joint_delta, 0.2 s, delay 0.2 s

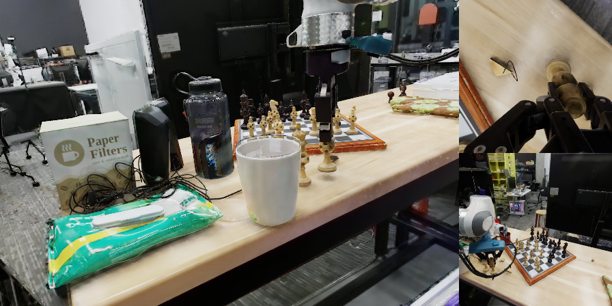R joints 15 -29 8 -158 6 130 -19, 328 137 92, -2 1 -100, -59 81 2, 28. Camera -72 584 266, 83 -46 -33, -51 -85 -9

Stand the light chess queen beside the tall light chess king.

R498508514488497526525472
